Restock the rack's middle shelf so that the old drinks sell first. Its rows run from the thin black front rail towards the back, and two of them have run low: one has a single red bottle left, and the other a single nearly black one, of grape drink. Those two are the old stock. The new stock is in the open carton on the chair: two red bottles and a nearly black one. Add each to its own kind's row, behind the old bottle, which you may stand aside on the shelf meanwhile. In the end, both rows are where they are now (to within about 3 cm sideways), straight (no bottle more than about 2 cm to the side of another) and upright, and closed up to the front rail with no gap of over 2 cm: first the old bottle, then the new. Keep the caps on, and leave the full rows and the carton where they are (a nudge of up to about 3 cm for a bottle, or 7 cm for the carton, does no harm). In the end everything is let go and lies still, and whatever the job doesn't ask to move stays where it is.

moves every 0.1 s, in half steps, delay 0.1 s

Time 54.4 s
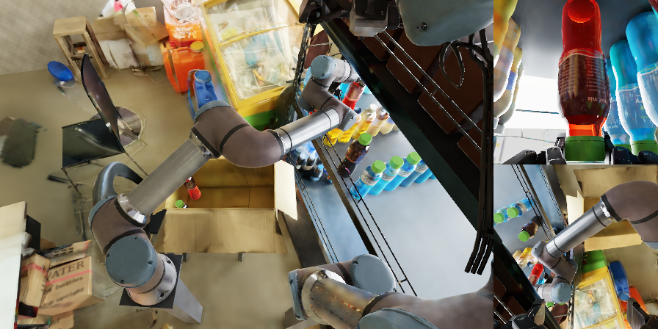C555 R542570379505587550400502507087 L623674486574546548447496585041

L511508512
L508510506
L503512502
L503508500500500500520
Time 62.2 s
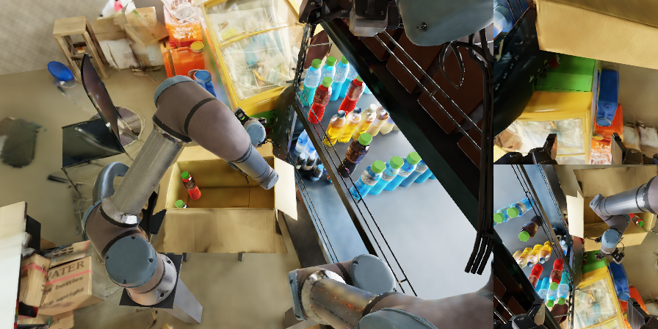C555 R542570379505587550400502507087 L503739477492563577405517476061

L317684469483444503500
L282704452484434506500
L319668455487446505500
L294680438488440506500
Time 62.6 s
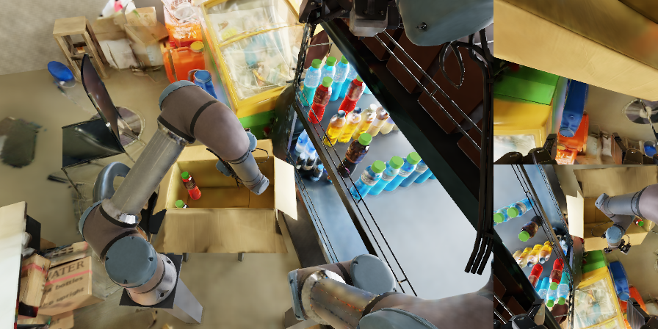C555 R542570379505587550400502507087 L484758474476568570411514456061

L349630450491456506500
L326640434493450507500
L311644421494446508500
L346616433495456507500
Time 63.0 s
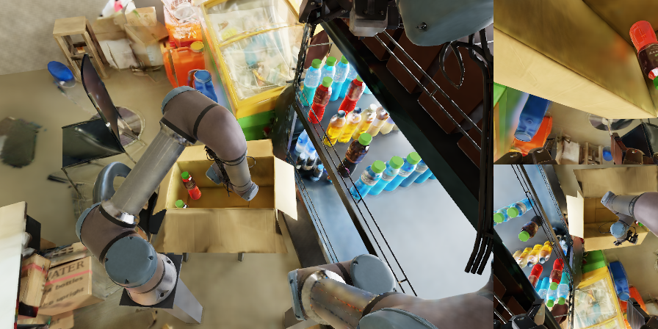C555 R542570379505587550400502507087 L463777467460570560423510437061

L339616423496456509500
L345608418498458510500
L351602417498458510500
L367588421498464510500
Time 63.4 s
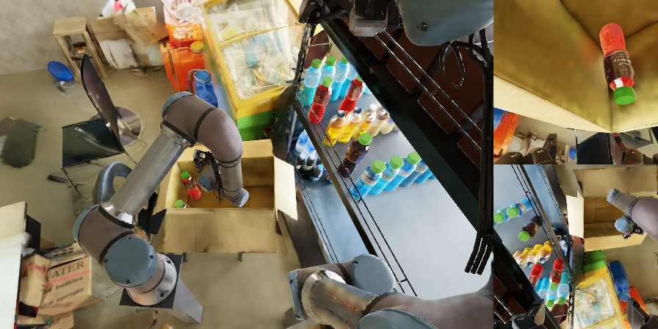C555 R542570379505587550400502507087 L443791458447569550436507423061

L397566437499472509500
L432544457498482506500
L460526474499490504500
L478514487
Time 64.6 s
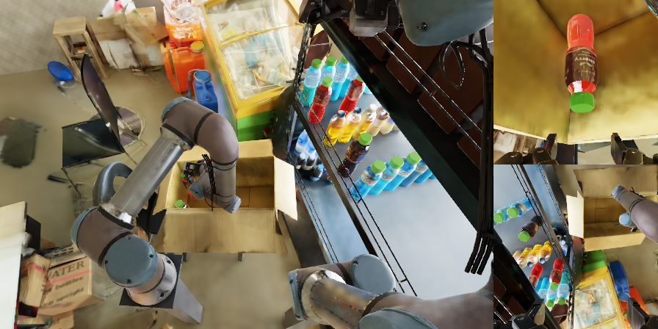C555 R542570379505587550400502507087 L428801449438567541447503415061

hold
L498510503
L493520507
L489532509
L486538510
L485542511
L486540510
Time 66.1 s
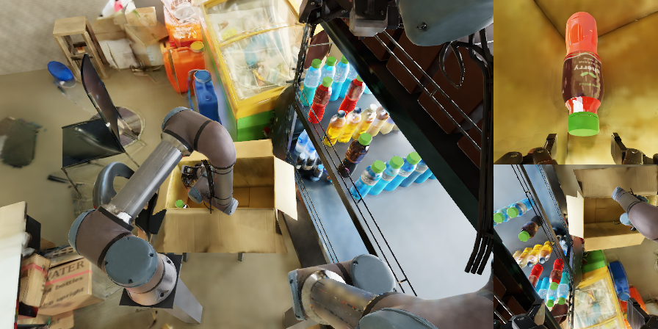C555 R542570379505587550400502507087 L423815453438567541448504415061

L480540515
L477540516
L477540516
L480536515
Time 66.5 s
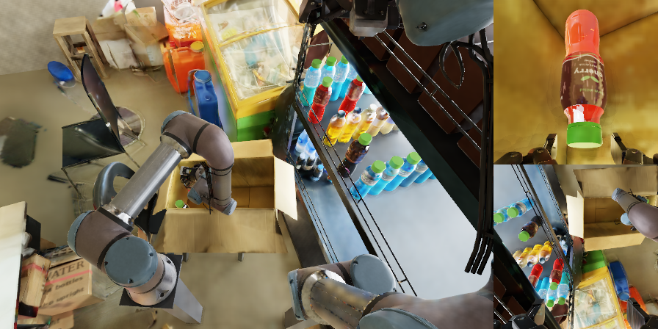C555 R542570379505587550400502507087 L421819455438567541448504415061

L485528511500500500460
L490518508500500500460
L495510504500500500460
L499504502
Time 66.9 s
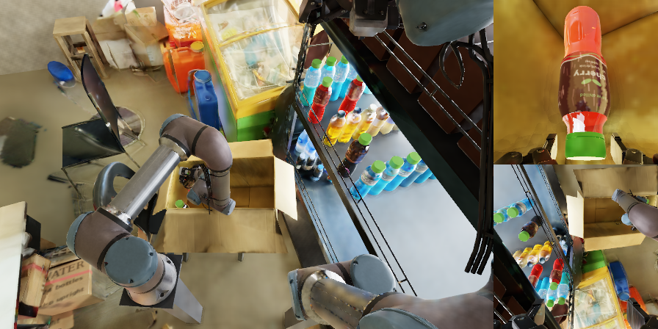C555 R542570379505587550400502507087 L418823456438567541448504415050

L499502502500500500460
L500502500500500500460
L500502500500500500460
L501500498500500500460
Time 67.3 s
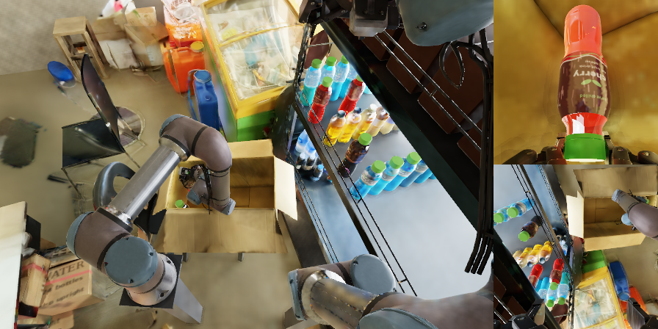C555 R542570379505587550400502507087 L418823457438567541448504415041

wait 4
L501474498
L502448497
L505404496502504501490
L508366499502508504490
L512340496506516509490
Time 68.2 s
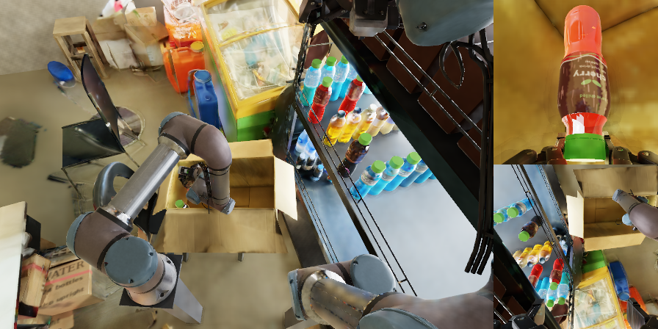C555 R542570379505587550400502507087 L418816456438567541447504415041

L515322496508522513490
L514358498506520512490
L515354496508522513490
L515350496508526516490
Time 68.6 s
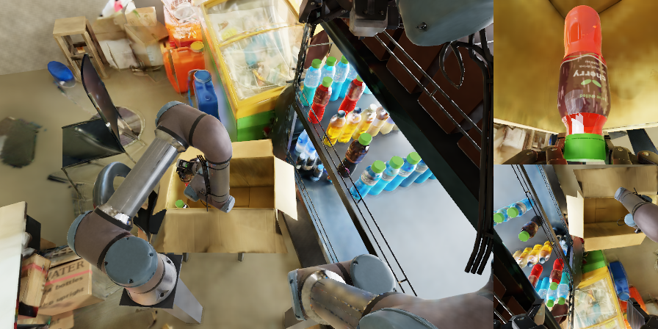C555 R542570379505587550400502507087 L419800455438563547441503419041

L518342495510528517490
L518336495510530517490
L515372496508522513490
L511410498506514509490
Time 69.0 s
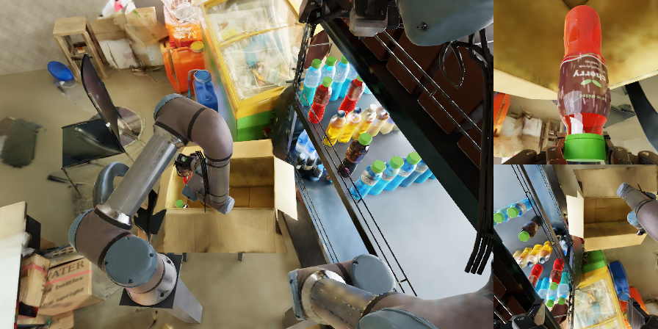C555 R542570379505587550400502507087 L421780454441557557431501427041

L508446499504508505490
L504470501
L504482501
L502488501
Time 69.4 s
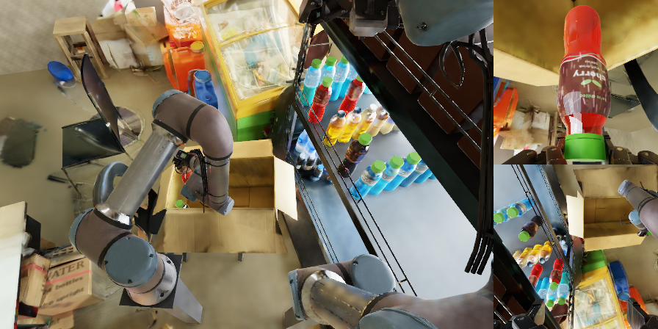C555 R542570379505587550400502507087 L422774454441555560429500430041

L502492501
L502496501
hold
hold
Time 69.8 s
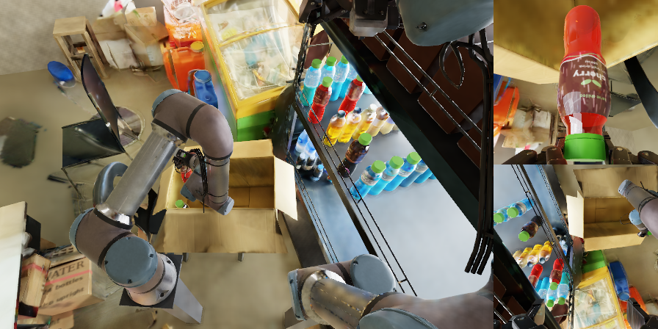C555 R542570379505587550400502507087 L422773454441554560429501430041

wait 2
L532476500500512500490
L562448502500524500490
L597418502500538500490
L622394500500548500490
L636382501500556500490
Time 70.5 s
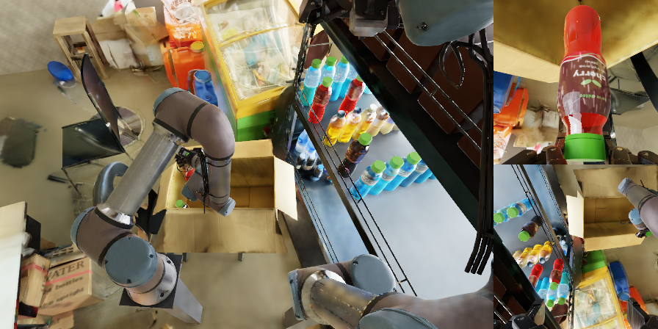C555 R542570379505587550400502507087 L430767455448554566422501438041

L609406498500544500490
L613402499500546500490
L618398500500548500490
L630388499500552500490
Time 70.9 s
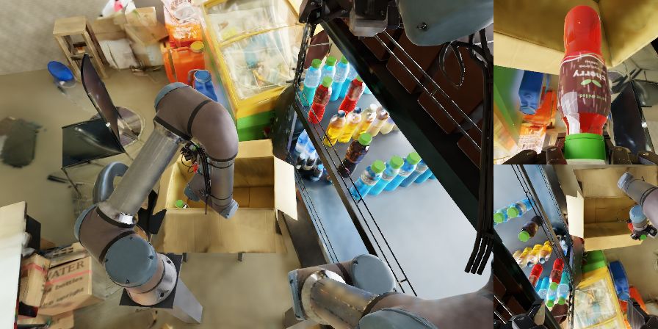C555 R542570379505587550400502507087 L443755455461554574412501453041

L642378500500556500490
L610404499500544500490
L613402499500546500490
L619398498500548500490
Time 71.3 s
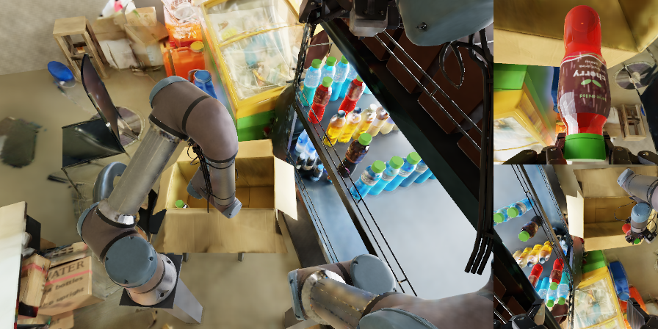C555 R542570379505587550400502507087 L460741455479555581403501475041

L630388499500552500490
L642378497500556500490
L612404498500544500490
L613402496500546503490
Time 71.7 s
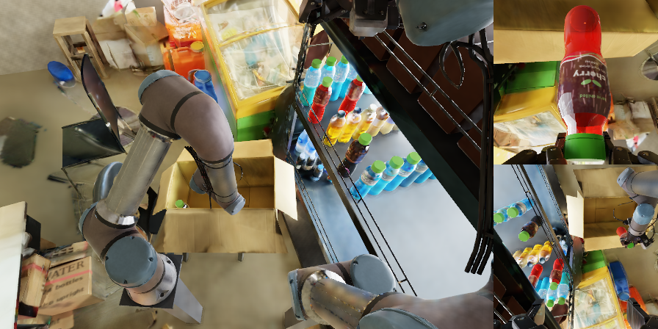C555 R542570379505587550400502507087 L476728455497555584400501496041

L618398495500548503490
L630388496502552501490
L643378495502556501490
L612404498500544500490
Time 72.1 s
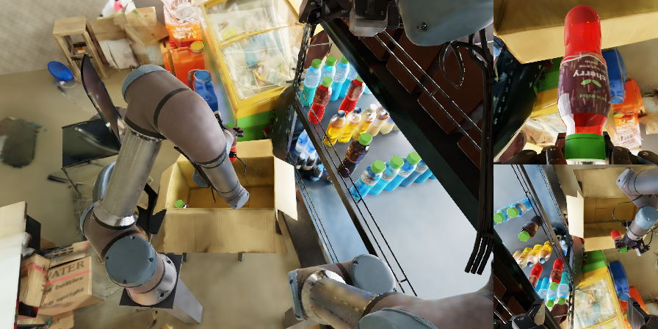C555 R542570379505587550400502507087 L488717455511555583401500513041

L616400496500546500490
L618398495500548500490
L631386494502552501490
L643376495502558501490
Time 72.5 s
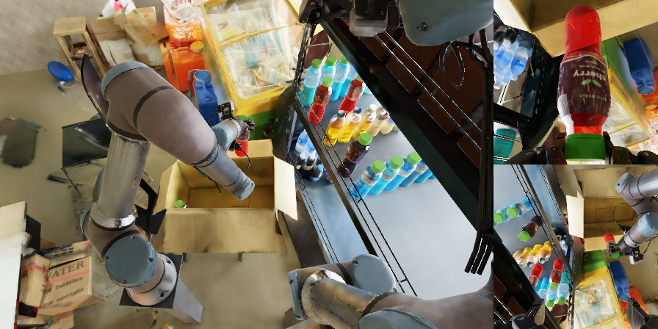C555 R542570379505587550400502507087 L502705454527555579405500532041

L611402495502544501490
L614400495502546501490
L616396496502548501490
L628386495502552501490
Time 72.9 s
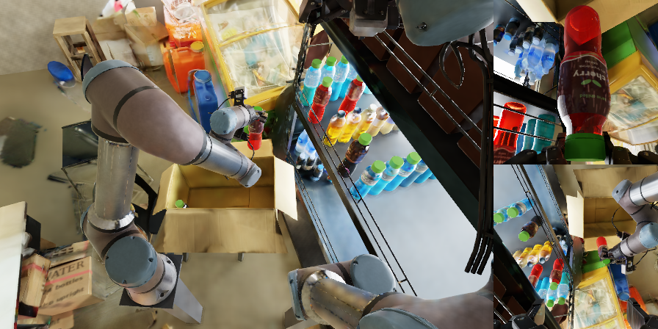C555 R542570379505587550400502507087 L519691454544554571415500553041

L638376495502556501490
L608402496500544500490
L611398495500546500490
L617394494500548500490
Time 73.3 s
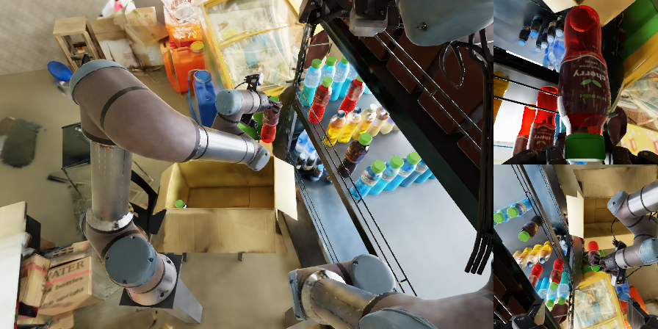C555 R542570379505587550400502507087 L534678453558554561428499570041

L628384495502552501490
L639374493502556501490
L607402494502544501490
L609400494502546501490
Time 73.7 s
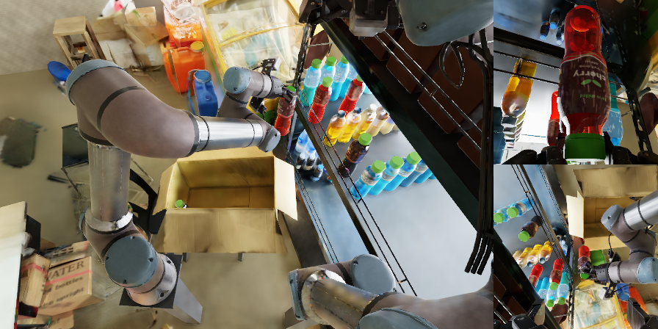C555 R542570379505587550400502507087 L550664453569554547445499583041

L602412494500542500490
L602412494500542500490
L579432495500532500490
L554456496500522500490
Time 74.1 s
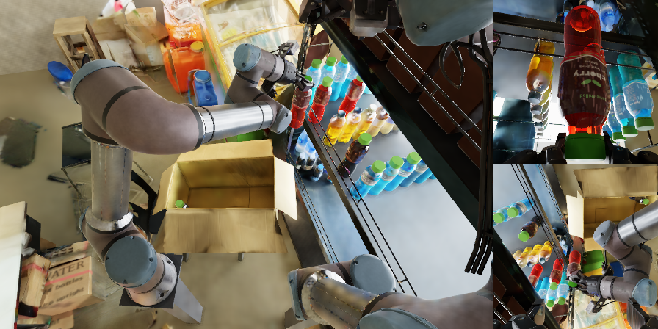C555 R542570379505587550400502507087 L562653452576554535460498591041

L530476499500514500490
L516490499500508500490
L507498500
hold
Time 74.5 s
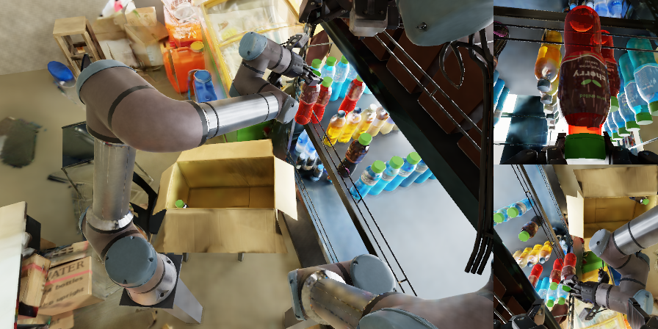C555 R542570379505587550400502507087 L565650452578554531464498593041

hold
hold
hold
hold
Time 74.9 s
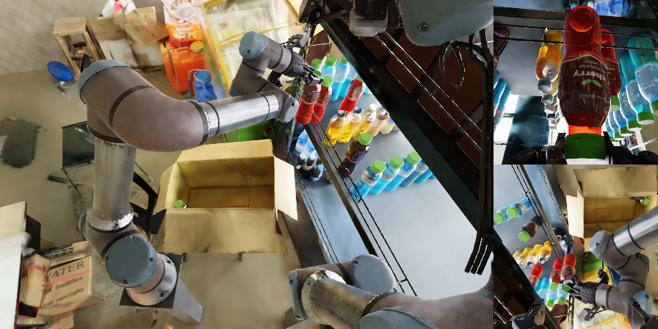C555 R542570379505587550400502507087 L566650452578554530465498594041

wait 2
L510500502501500498490
L523500506502502494490
L534500507503502492490
L543498508504504491490
L544498507504504491490
L546498508504504491490
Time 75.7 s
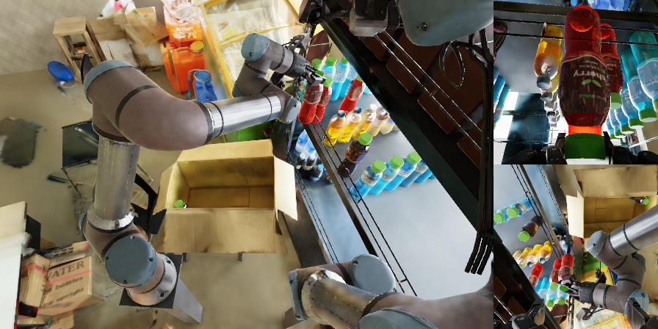C555 R542570379505587550400502507087 L569650453580552530466498594041

L547498509504504491490
L547498509504504491490
L549498510504504491490
L545498509503504492490
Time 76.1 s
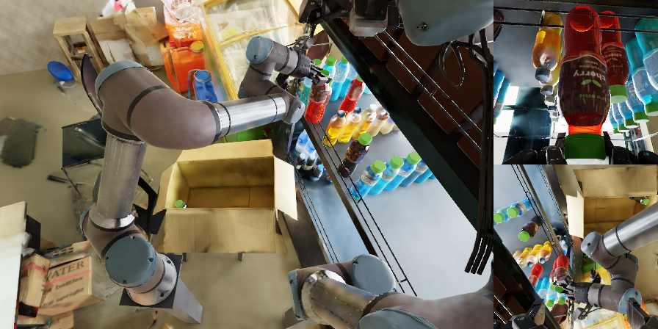C555 R542570379505587550400502507087 L574651454582549530467498595041

L545498509502504494490
L546498511502504494490
L548500512501504496490
L549500510501506496490
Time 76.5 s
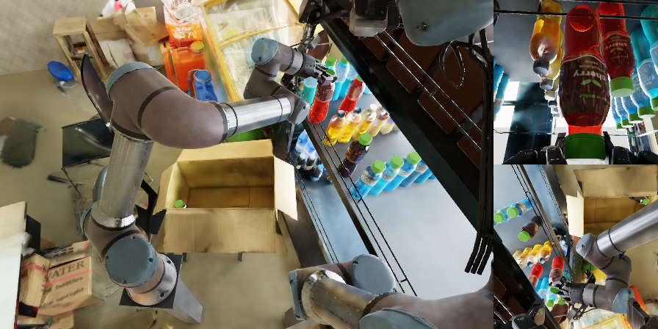C555 R542570379505587550400502507087 L580651456584546529469498595041

L545500509501504496490
L540508509
L537518509
L536524508500504500490
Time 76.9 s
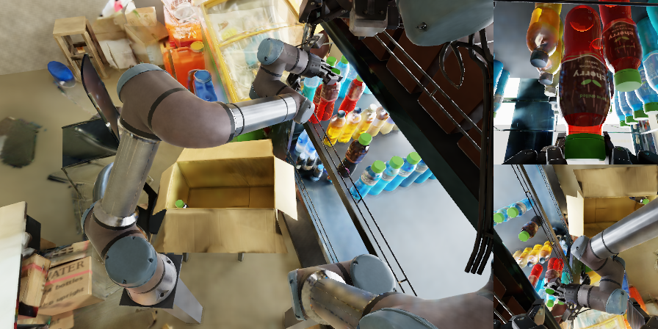C555 R542570379505587550400502507087 L584651457585545528470498595041

L536528508
L530524506
L524530504
L517536504
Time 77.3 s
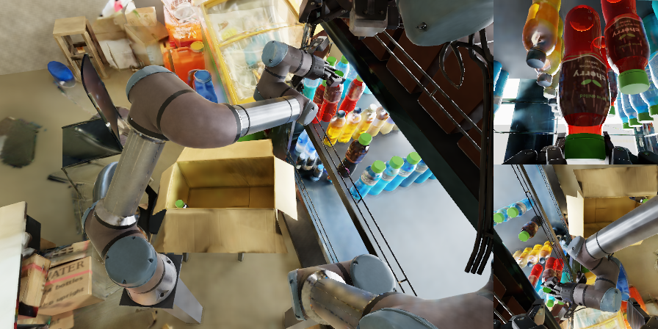C555 R542570379505587550400502507087 L588654458586544527471498596041

L512540504
L510542502
L509540501
L509542501
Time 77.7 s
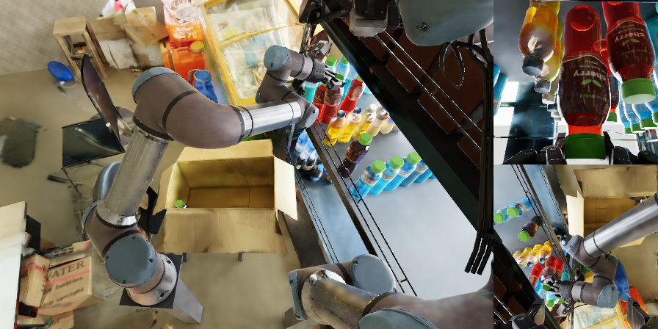C555 R542570379505587550400502507087 L590659459586545526472498596041

L510544502499500502490
L510546502
L512548504
L512542504500500503490
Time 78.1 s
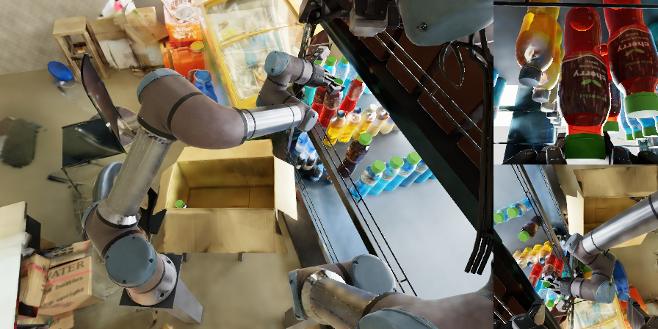C555 R542570379505587550400502507087 L591664459585545526472498596041

L520536507499500504490
L528530510
L534524511498500506490
L540524513498500506490
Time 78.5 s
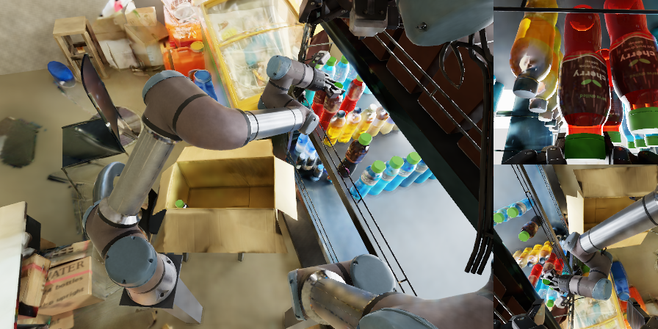C555 R542570379505587550400502507087 L593669460585546526472498596041

L536520511498500506490
L538516512498500506490
L540512513498500506490
L543508516498500506490
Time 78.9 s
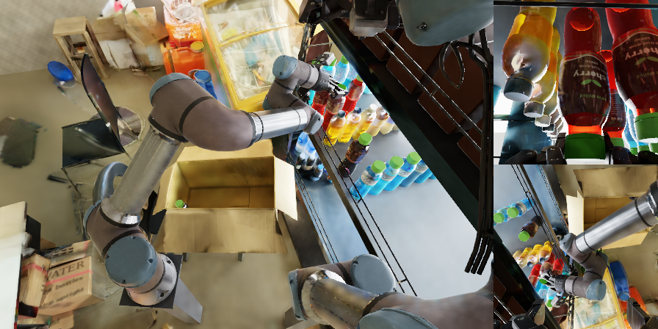C555 R542570379505587550400502507087 L597671462583549526472498596041

L546506515498500506490
L541504514498500506490
L542504517498500506490
L539504520498500506490
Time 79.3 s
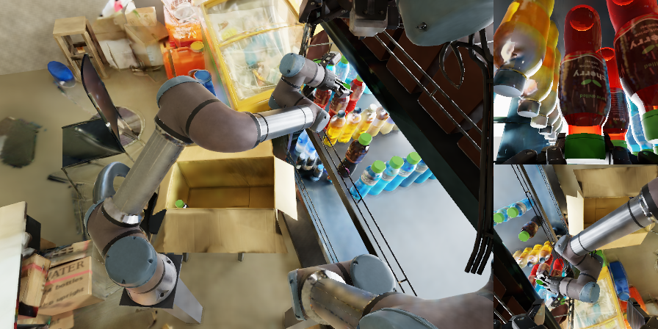C555 R542570379505587550400502507087 L602672463582551525471498596041

L539504525498500506490
L539504528498500506490
L534502524
L525502530
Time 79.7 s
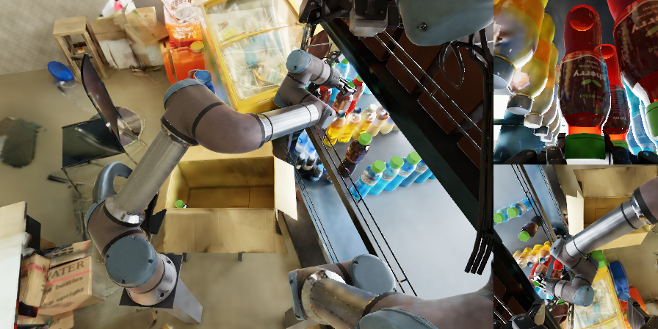C555 R542570379505587550400502507087 L607673466581553525471498596041

L517502534
L508500540500500503490
L502500546
L500500542
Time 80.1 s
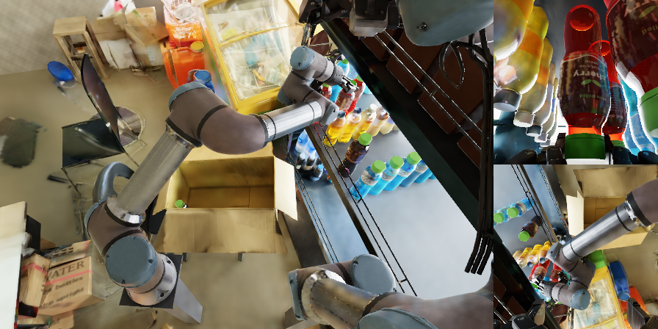C555 R542570379505587550400502507087 L609673471580554525471498596041

L497500542
L494500543
L491500545
L489500546
